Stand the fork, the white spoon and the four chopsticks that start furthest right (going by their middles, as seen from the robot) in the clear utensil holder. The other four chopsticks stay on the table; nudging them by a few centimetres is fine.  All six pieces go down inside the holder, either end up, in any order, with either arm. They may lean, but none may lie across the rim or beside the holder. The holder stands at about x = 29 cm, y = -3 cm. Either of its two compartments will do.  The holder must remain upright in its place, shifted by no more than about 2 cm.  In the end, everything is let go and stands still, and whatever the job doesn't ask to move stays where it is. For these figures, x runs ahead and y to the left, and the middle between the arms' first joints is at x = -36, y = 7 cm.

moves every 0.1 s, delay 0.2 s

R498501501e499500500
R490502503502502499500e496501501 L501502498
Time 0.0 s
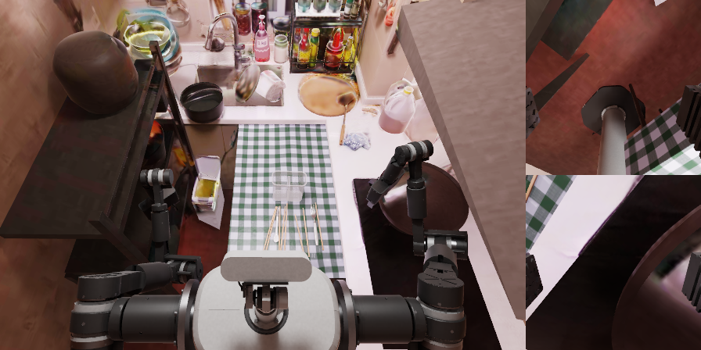C556 R618777400502600500575499566080e648765348 L403809399500600501576500565080e422787333

R481504505503504499500e492501502 L501501499
R472506507504505499500e489501504
R464507509506507499500e487501504
R458508508508507499500e485501505
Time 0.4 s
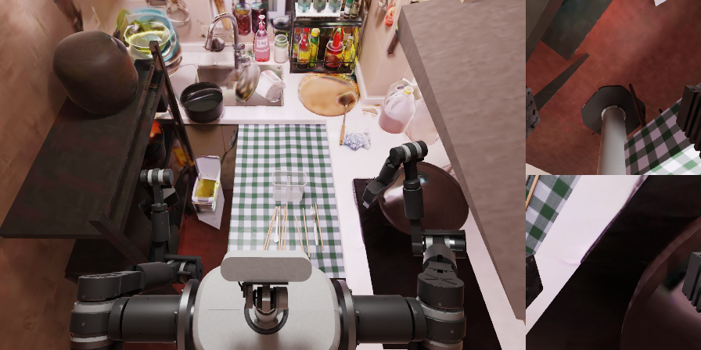C556 R614779401503600502578496562080e646765348 L403809399500600501576500565080e422787333

R452508507509507500500e483501505
R447507506509508501500e481500506
R443506503510508502500e480499507
R440506500510507504500e480499507
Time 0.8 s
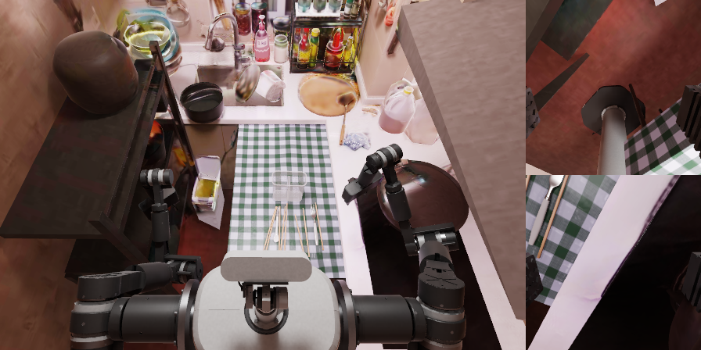C556 R597783405505599514586488549080e641766350 L403809399500600501576500565080e422787333

R439506497510506505500e481499506
R440504494510506506500e481498506
R442503490509505507500e482498506
R446502487508504508500e483498505
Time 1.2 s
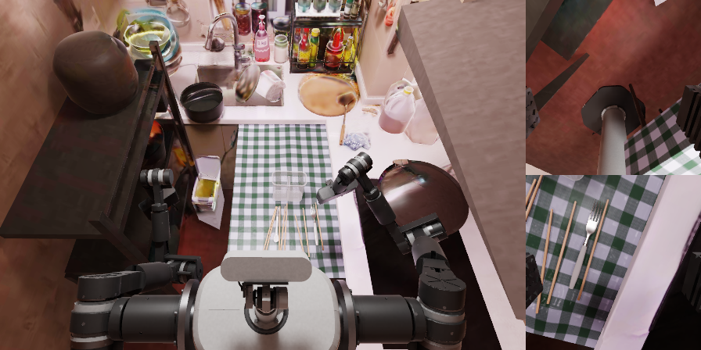C556 R576785407503596527592487536080e634765352 L403809399500600501576500565080e422787333

R451502486507503508500e485497505
R457502485505502507500e487497505
R465501486504502506500e488497504
R474500489503501505500e491498503
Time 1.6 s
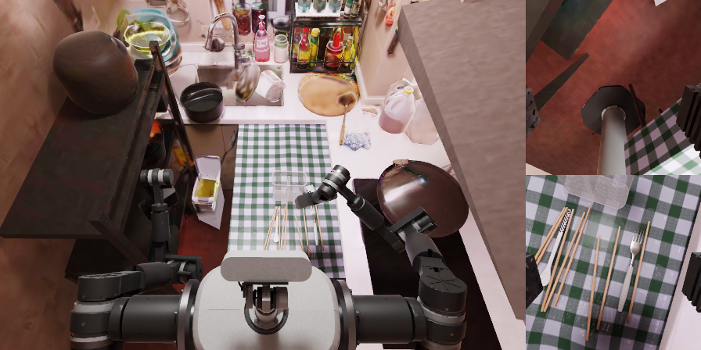C556 R554787403495592539596494526080e628764354 L403809399500600501576500565080e422787333

R484500493502500503500e494499502
R493499496e497500501
R497499497
R497499498
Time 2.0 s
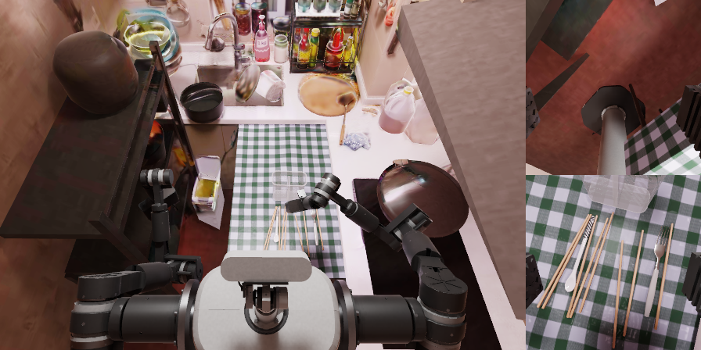C556 R543787399490589544597499523080e625764355 L403809399500600501576500565080e422787333

R497499499
R497500499
R498500499
hold
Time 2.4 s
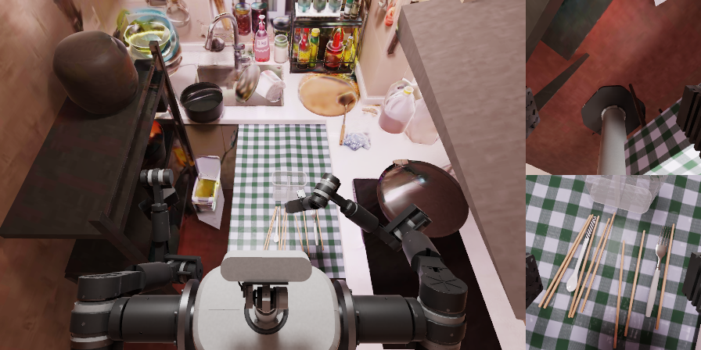C556 R543787399490589544597500523080e624764356 L403809399500600501576500565080e422787333

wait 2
R500502499e500499500
R501509496501502499500e502499500
R501517492503505497500e503498500
R502524488505505497500e505497500
R504530485506505497500e508497500
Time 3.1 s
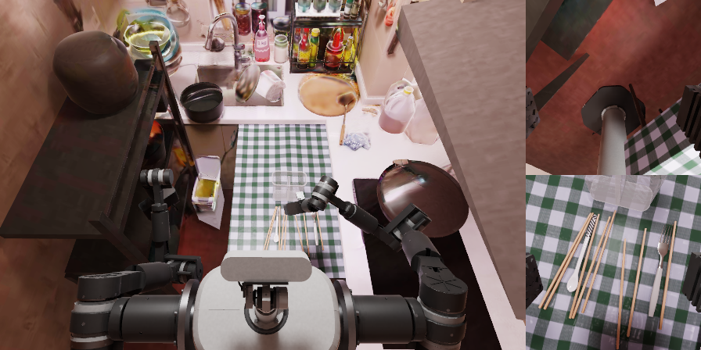C556 R542790397492589545598499520080e625763355 L403809399500600501576500565080e422787333

R507534482507506497500e509496500
R509536480508506498500e509495501
R512537478509504499500e511494501
R514535477509503500500e512494501
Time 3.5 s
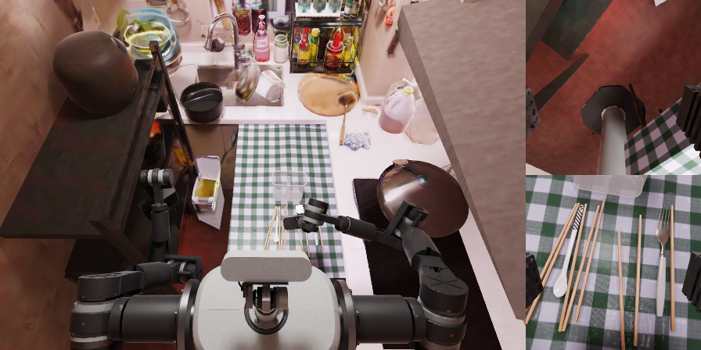C556 R543802391499584555599495510080e627762356 L403809399500600501576500565080e422787333

R516533477508501501500e511493502
R517531478507500502500e511493502
R518527480506500502500e510494502
R516521483504499502500e508494502
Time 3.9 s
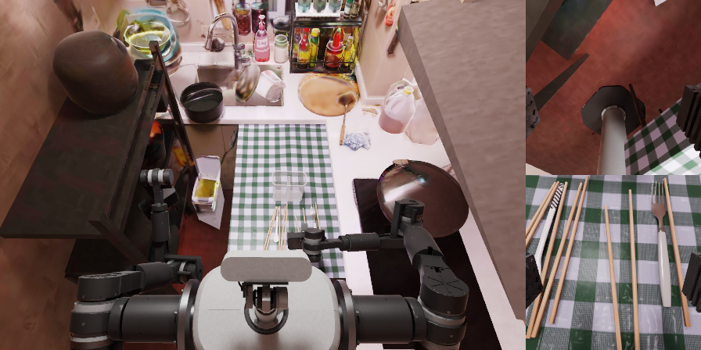C556 R549817382500575566600496504080e632760356 L403809399500600501576500565080e422787333

R512516487503498501500e506495502
R507509493e503497501
R503503496e501499500
hold
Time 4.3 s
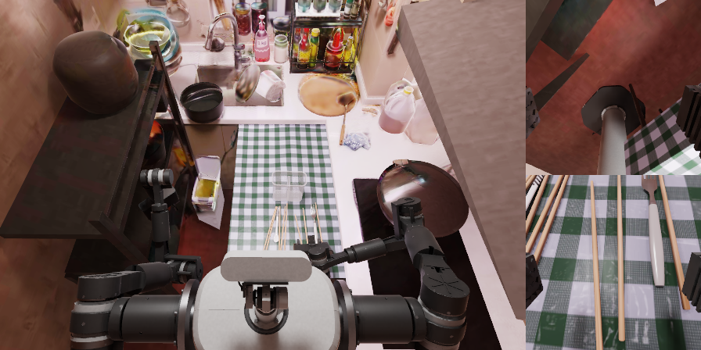C556 R555825375498571570600499505080e635758357 L403809399500600501576500565080e422787333

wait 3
R501505500500500501495
R501509500500500501495
R502511500500500500490
R501511499500500500490e494496504
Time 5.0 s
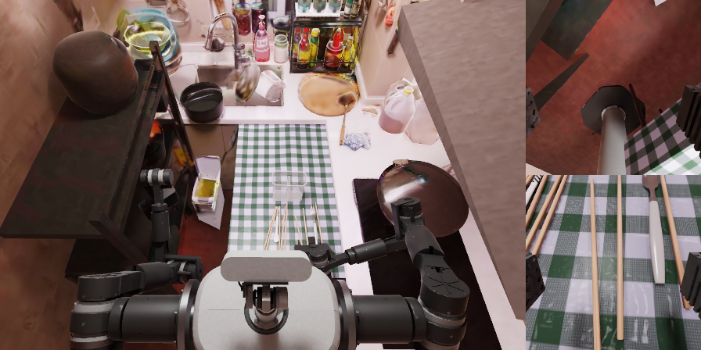C556 R555826375497571571600500505077e635757357 L403809399500600501576500565080e422787333

R502511499500500499490e493495506
R500509501500500499490
R500510500500500500490
R501510499500500500490
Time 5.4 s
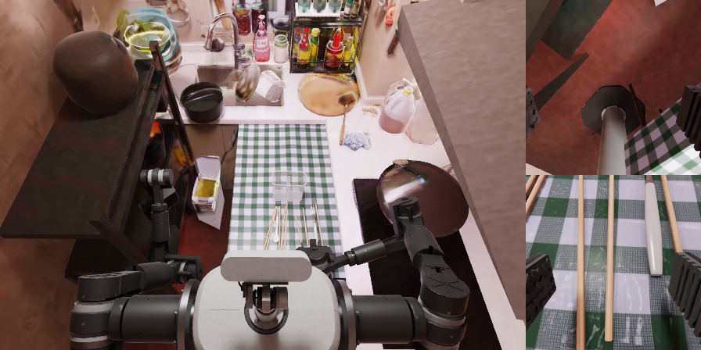C556 R557831375498571570600499504063e635757357 L403809399500600501576500565080e422787333

R501510499500500500490e495498503
R501510499500500500490e494496504
R500505500500499500490
R500505500500500500490
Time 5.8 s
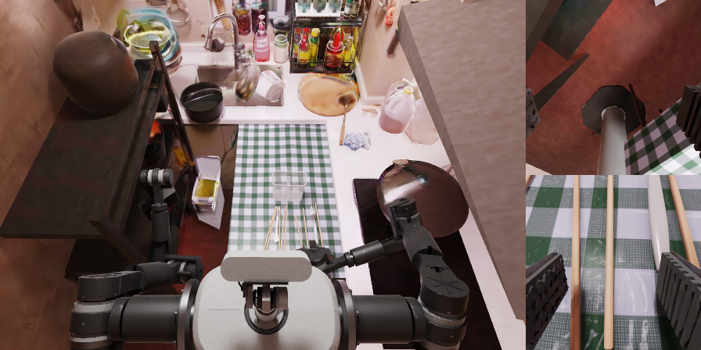C556 R557835375498571570600499504049e634758357 L403809399500600501576500565080e422787333

R500507500500500500490
R500508499500500500490
R500506499500500500490e494497504
R500506499500500500490e493495505
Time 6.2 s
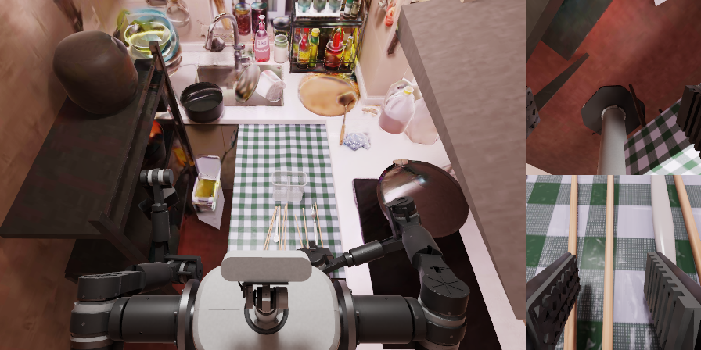C556 R557837376497571571600499504034e633757358 L403809399500600501576500565080e422787333

R499504501500499499490
R499503500500500499490
R500501500500500500490
R500500500500500500491
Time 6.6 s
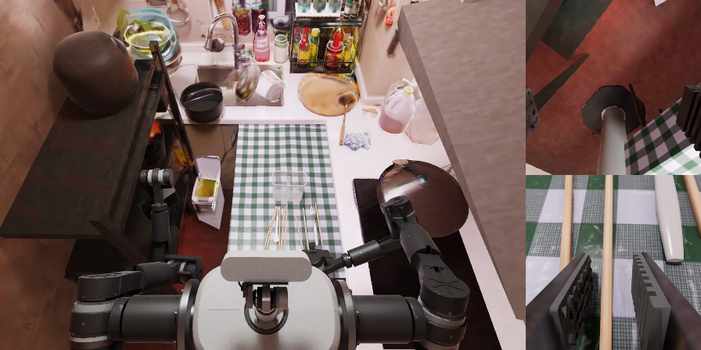C556 R557840375498571570600499504020e631757358 L403809399500600501576500565080e422787333

R500500500500500500493
R499500499500500500495
R500500500500500500495
R500500500500500500495
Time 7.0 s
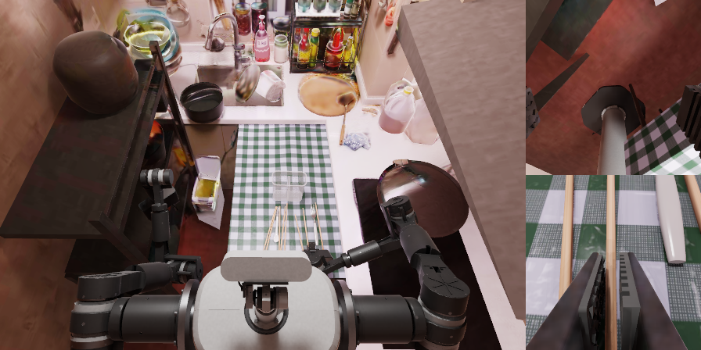C556 R557840375498571571600499504007e631757358 L403809399500600501576500565080e422787333

hold
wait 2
R500495500500500500505
R500491500
R500489500
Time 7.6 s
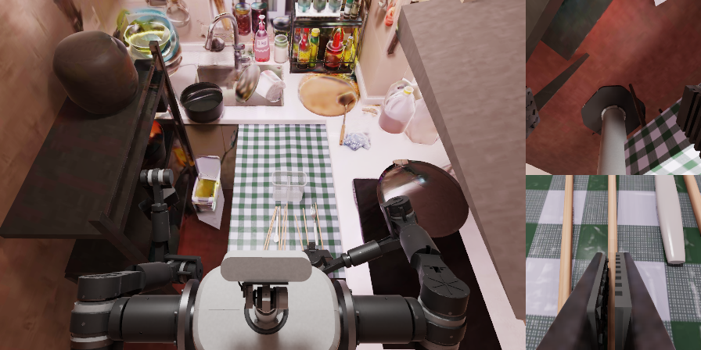C556 R557840375498571570600499504004e631757359 L403809399500600501576500565080e422787333

R500488501e496487509
R499492501e496489508
R498496501
hold
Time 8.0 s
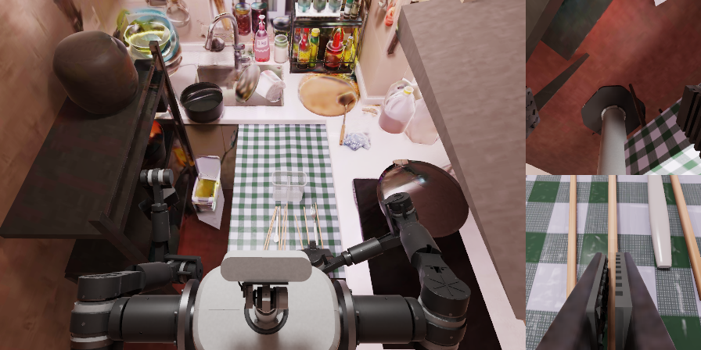C556 R557836375498571570600499504004e630754360 L403809399500600501576500565080e422787333

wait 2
R499496505500502501500e500498501
R495485517500508504500e497493505
R489469531499516507500e492487509
R483453541498522511500e488481512
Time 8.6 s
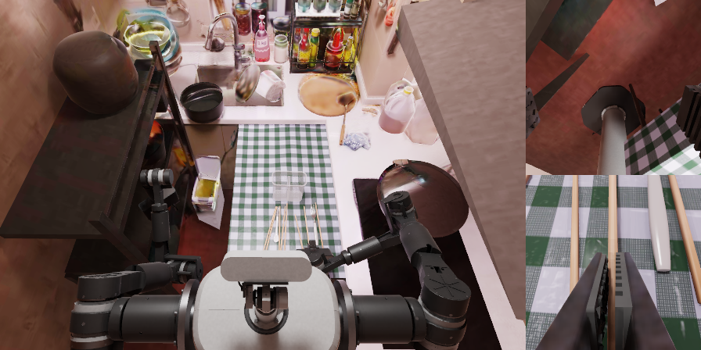C556 R557834376499571570600500501004e629752362 L403809399500600501576500565080e422787333

R478439544497526514500e485476515
R475428542496527516500e482472516
R471420535495525519500e482469516
R470417527494522519500e482468515
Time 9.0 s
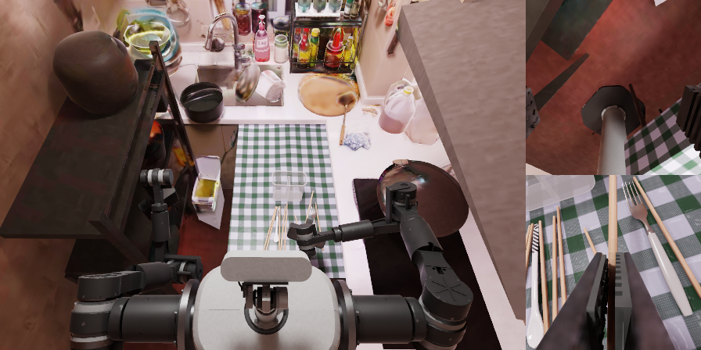C556 R551818390510575566595513471004e625746366 L403809399500600501576500565080e422787333

R471419519493518518500e483468513
R475428510493514516500e486472510
R482443505495510513500e490478507
R489465503497505508500e495487504
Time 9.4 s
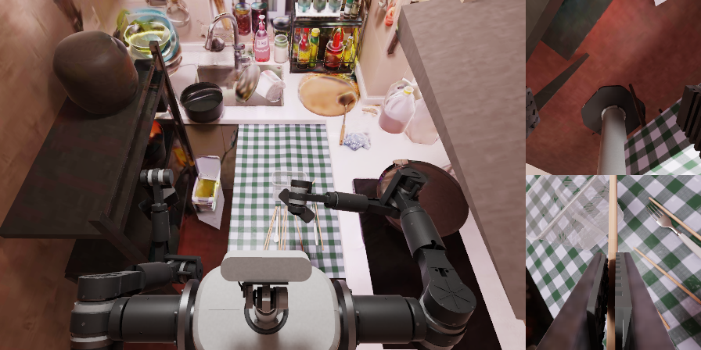C556 R539781401508585552571532437004e617733372 L403809399500600501576500565080e422787333

R496486502499501503500e498494502
R499497501
hold
hold
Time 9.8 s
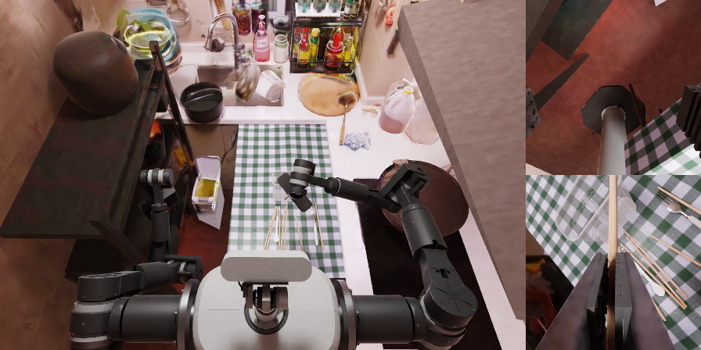C556 R535768402503588548563536431004e615727374 L403809399500600501576500565080e422787333

hold
R497498503499502502500e498500500
R489492513497506507500e494502500
R480485525493511513500e490504500
R474479535489515519500e486505500
R472475542485518524500e483506499
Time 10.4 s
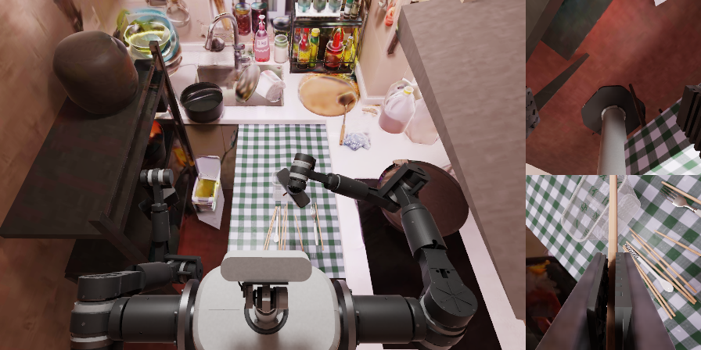C556 R532766406500589545556538426004e613727374 L403809399500600501576500565080e422787333

R474473546482520527500e482506499
R477473548481521529500e481506499
R483477546480520528500e483505499
R489482541481518526500e484504499
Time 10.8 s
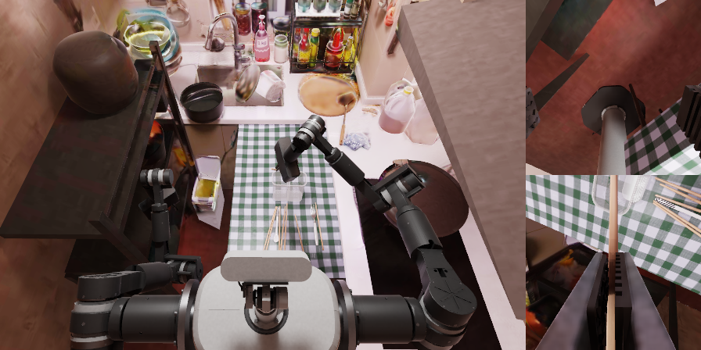C556 R520755425476593528519533407004e607729374 L403809399500600501576500565080e422787333

R492487534483516523500e488504499
R495492525486511518500e491503499
R498497514492506510500e494502499
R499499505497503504500e498501500
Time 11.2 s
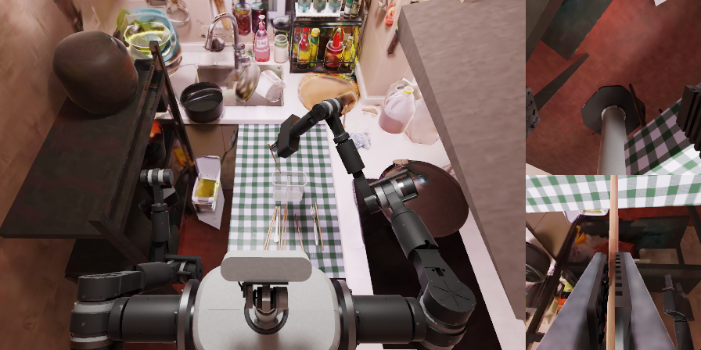C556 R516748441448584515486508401004e601731374 L403809399500600501576500565080e422787333

hold
hold
hold
hold
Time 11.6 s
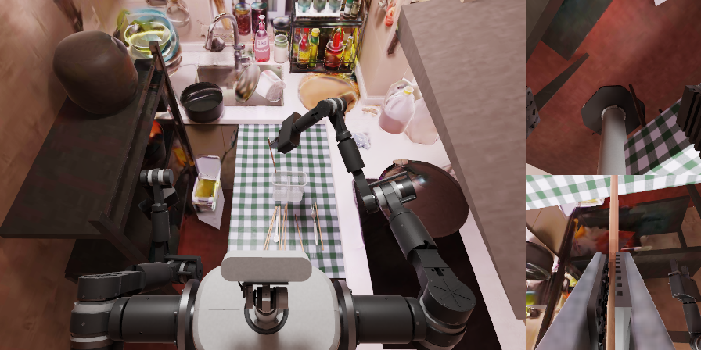C556 R515747444443581513482503402004e600733373 L403809399500600501576500565080e422787333

R504526503e504514496
R512583507e514546484
R519626501e519567473
R520610493e518557473
R511553492e508526486
R503512497
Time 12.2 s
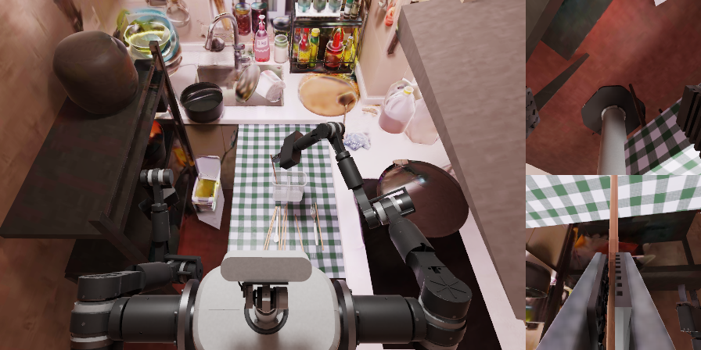C556 R519781445442580513482503402004e604748367 L403809399500600501576500565080e422787333

hold
hold
hold
R501500500500500500515
R501500500500500500515
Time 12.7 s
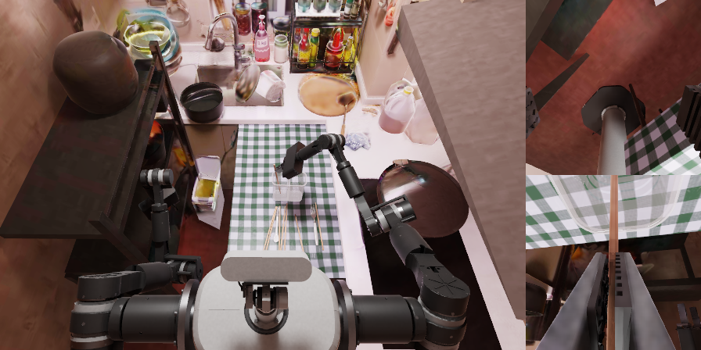C556 R522790444443581512481502402004e606754364 L403809399500600501576500565080e422787333

R500500500500500500505
hold
hold
hold
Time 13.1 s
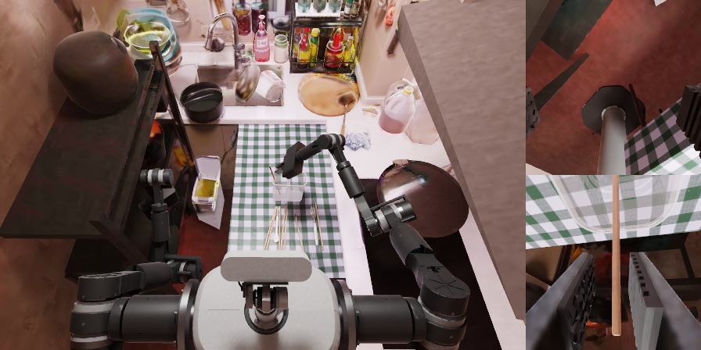C556 R522790444443581512481502402019e606754364 L403809399500600501576500565080e422787333

R504496500
R508492500
R508490498
R508489497
R505490494
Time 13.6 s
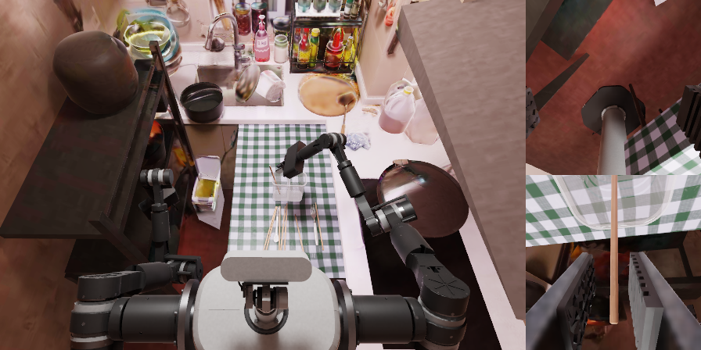C556 R522788443442581512482502402019e607754364 L403809399500600501576500565080e422787333

R502491492
R501491491
R501491491
R501491490
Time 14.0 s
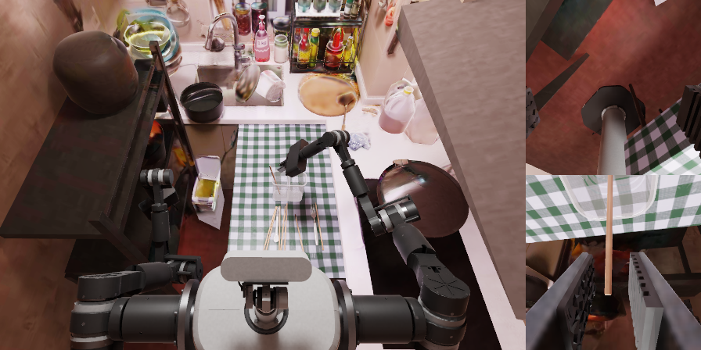C556 R524782441442581512482502402019e610754364 L403809399500600501576500565080e422787333

R501491490
R501491491
R501491491
R501491491
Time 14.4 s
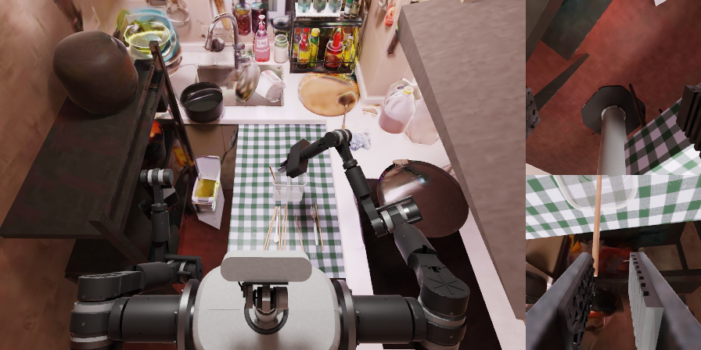C556 R525777437442580513482502402019e612755364 L403809399500600501576500565080e422787333

R501491490
R501491490
R501491491
R500495495
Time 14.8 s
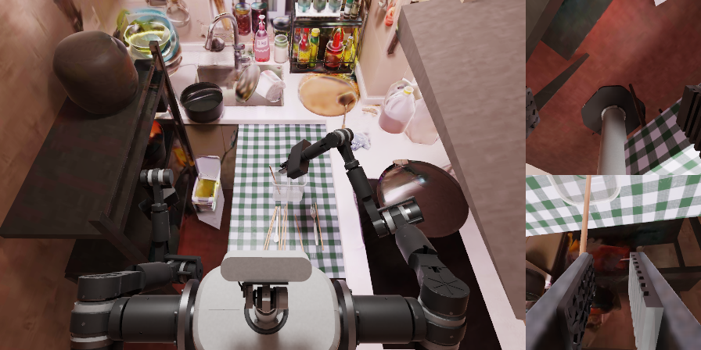C556 R525773433442580513482502402019e613755363 L403809399500600501576500565080e422787333

hold
hold
hold
R500503499501499498500e500499500
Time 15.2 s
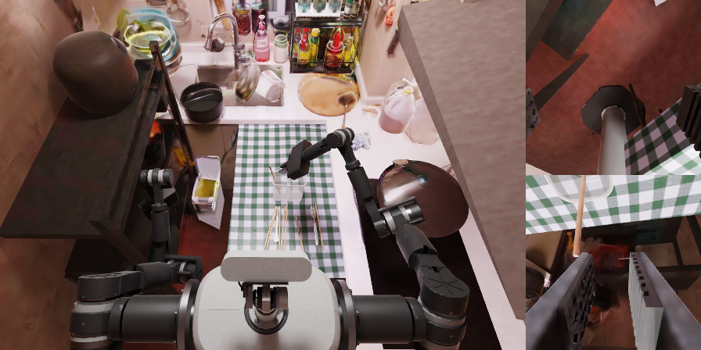C556 R525771431442580513482503402019e614756363 L403809399500600501576500565080e422787333

R501511495503497495500e501500499
R501521489505494490500e503502498
R503532484508491485500e504504497
R505539479511487482500e506505495
R507544474512484480500e507506494
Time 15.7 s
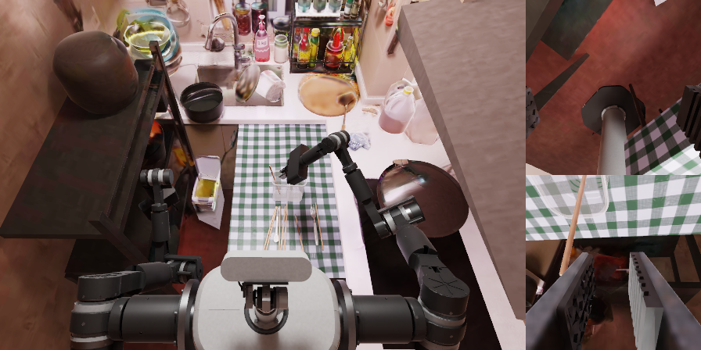C556 R525778428451586514489510401019e614756363 L403809399500600501576500565080e422787333

R511548471514482477500e508506494
R514548469515479475500e509506494
R516547467516476474500e510506494
R518544464516474475500e512506493
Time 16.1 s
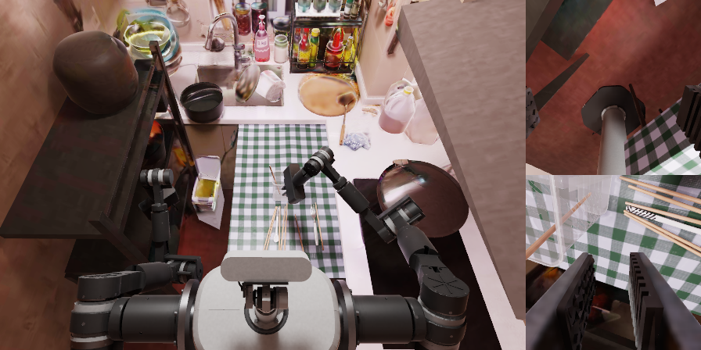C556 R530797417476594524520529406019e618759360 L403809399500600501576500565080e422787333

R519540463516473475500e513506493
R519536462515472476500e513505494
R517531459514470478500e513504494
R517526459513470480500e514503495
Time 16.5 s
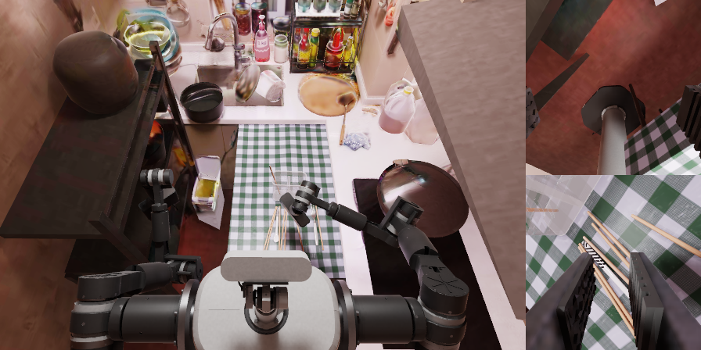C556 R537813405498591541560534427019e622761358 L403809399500600501576500565080e422787333

R516522458512472482500e513502495
R514518458511473484500e511502496
R512515460509475486500e511501497
R512512462507478488500e509500497
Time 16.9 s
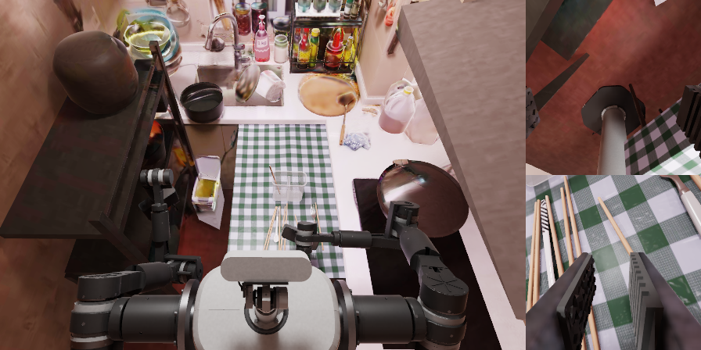C556 R544824388503580560592521468019e627762356 L403809399500600501576500565080e422787333

R510508466506480491500e509500498
R508506472505484493500e508500498
R506504479503489495500e504500499
R503502487501494497500e503500500
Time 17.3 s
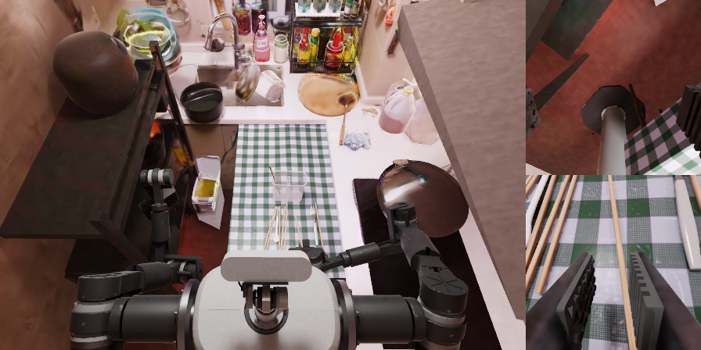C556 R549829372493572569600504506019e631762354 L403809399500600501576500565080e422787333

R501501496e501500500
hold
hold
hold
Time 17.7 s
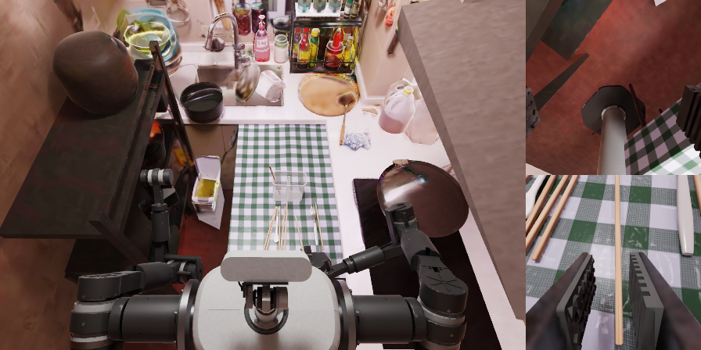C556 R550830367491571570599500514019e632762354 L403809399500600501576500565080e422787333

hold
R501505500
R502510500
R502508499
R502507499e497494505
R502509500e496493507
R501507501
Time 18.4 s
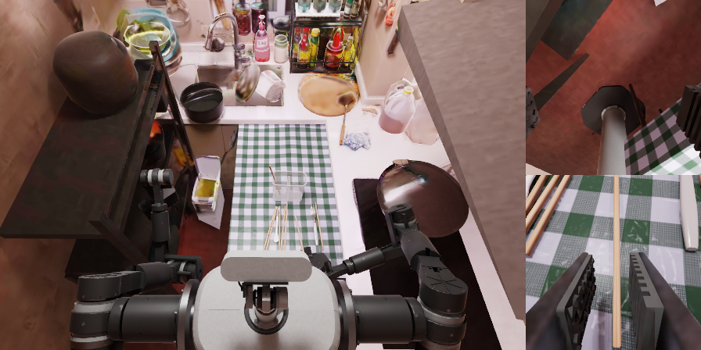C556 R551834367491571570599499514019e633763353 L403809399500600501576500565080e422787333

R501507501
R500508500
R500508500e496496504
R501506500e495494506
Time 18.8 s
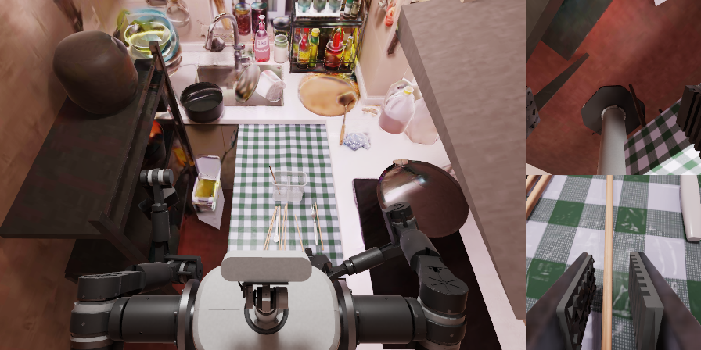C556 R552837367491571570599499514019e632762355 L403809399500600501576500565080e422787333

R499504500
R499505500
R500503500
R501501500500499500495
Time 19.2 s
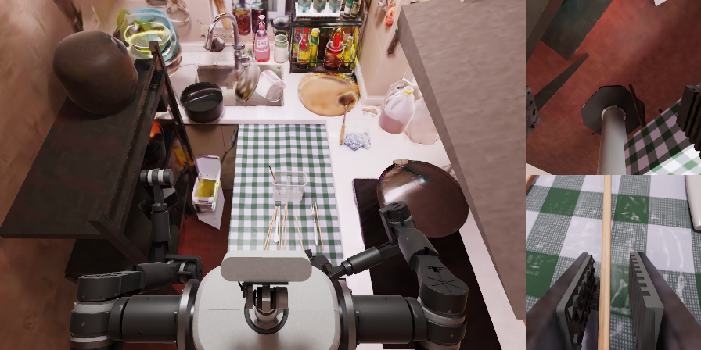C556 R552840367491571570599499514019e630762355 L403809399500600501576500565080e422787333

R500500500500499500495e499496504
R500500500500500500492e497496504
R500500500500500500493
R500500501500500500495
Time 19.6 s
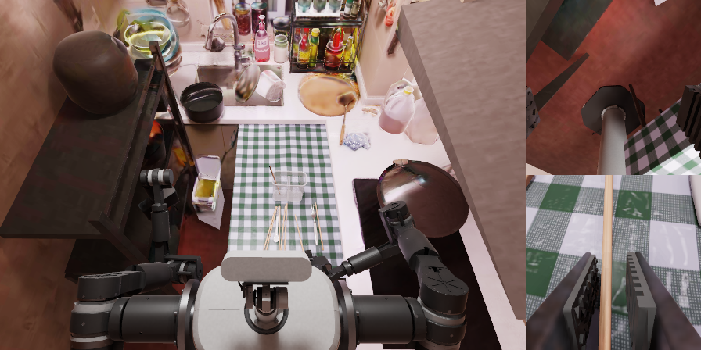C556 R552840366490571570599500514013e630761356 L403809399500600501576500565080e422787333

R500500500500500500495
R500500500500500500495
hold
hold
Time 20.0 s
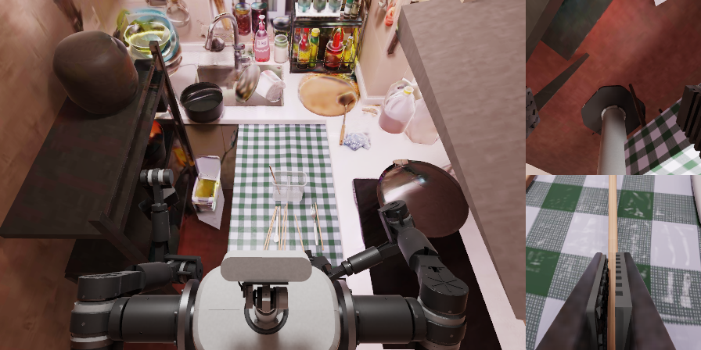C556 R552840367490571570599499514004e630761356 L403809399500600501576500565080e422787333

R500500500500500500505
R500495500
R500491500
R500488501
R500487500
R499493501e495492507
R499498501e495494505
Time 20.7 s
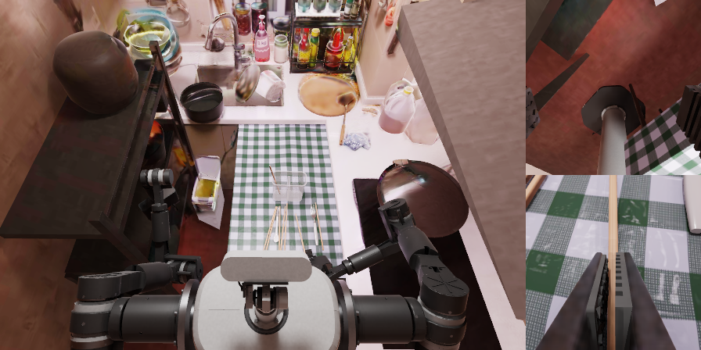C556 R552837366490571570599499515004e630759357 L403809399500600501576500565080e422787333

R499498501
hold
hold
R499498504500502501500e499499500
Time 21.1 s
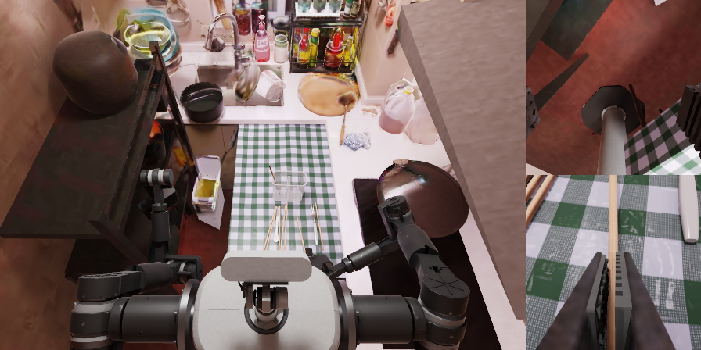C556 R552835367490571570599499514004e629758359 L403809399500600501576500565080e422787333

R499493514499507502500e498497503
R498485527498513503500e496493505
R497476538497519504500e493489508
R494467544496524506500e490485511
R491458546494526509500e489481513
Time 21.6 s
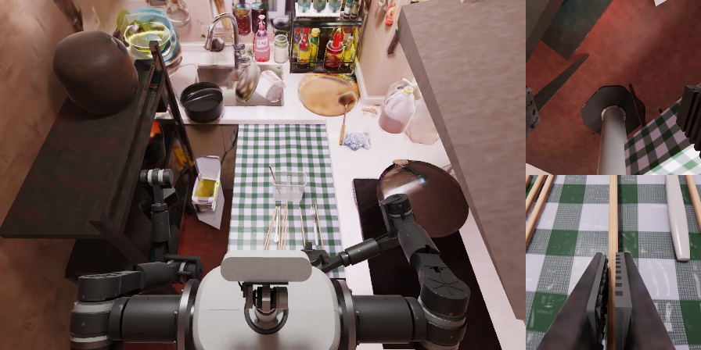C556 R552833372496572569600501504004e628756360 L403809399500600501576500565080e422787333

R487450544492527512500e490478514
R484441540491527514500e489475514
R481435534489526516500e488473514
R478430527488523518500e489472514
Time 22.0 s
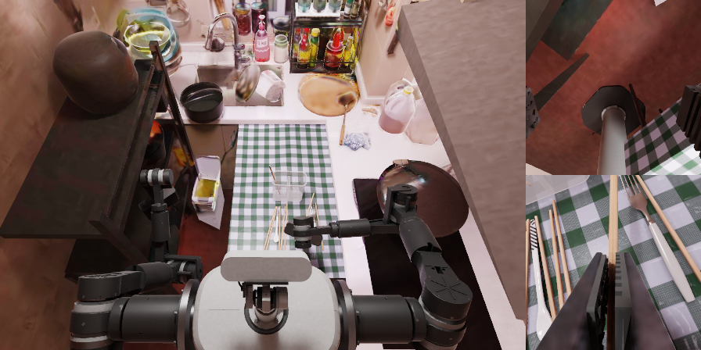C556 R549814391513581556591513460004e623747366 L403809399500600501576500565080e422787333

R476426520488519518500e489473513
R477426514488516518500e490474511
R479431509489512517500e491476509
R483440506491508514500e493479507
